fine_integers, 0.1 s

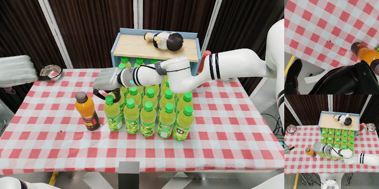R 363 123 212, -37 10 -92, 26 97 0, 29, tips -33 98 110, -52 122 132, -44 85 76, -55 85 60, -71 83 44. L 348 373 290, 7 4 -100, 51 -86 0, 96, tips 36 72 133, 48 156 136, 51 84 90, 60 82 69, 72 87 49. Camera -20 -15 704, 64 3 -76, 5 -100 0
36281,12300,21214,-3570,-27253,-765,2897,-3318,9771,10973,-5197,12162,13219,-4424,8512,7634,-5493,8516,5951,-7137,8289,4382,34838,37341,28980,-30101,-8192,-1246,9622,3644,7174,13276,4753,15557,13587,5087,8439,9037,5986,8195,6855,7168,8666,4911

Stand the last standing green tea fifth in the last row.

36680,11930,20160,-3594,-27233,-764,0,-3326,9763,10989,-5191,12102,13203,-4424,8512,7634,-5491,8517,5948,-7137,8289,4382,34824,37330,28968,-30094,-8186,-1238,10200,3639,7210,13261,4759,15522,13593,5087,8439,9036,5989,8195,6858,7168,8666,4911
